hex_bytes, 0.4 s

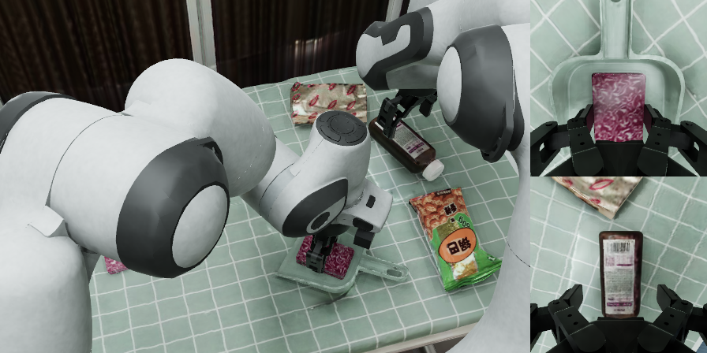R 264 938 801, 0 100 0, 80 0 60, 85. L 103 992 559, 1 100 0, -40 0 -92, 55. Camera 1019, 0 81 59, 100 0 0

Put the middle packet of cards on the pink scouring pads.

8008008008008008000007FC7FB8008018007FF240
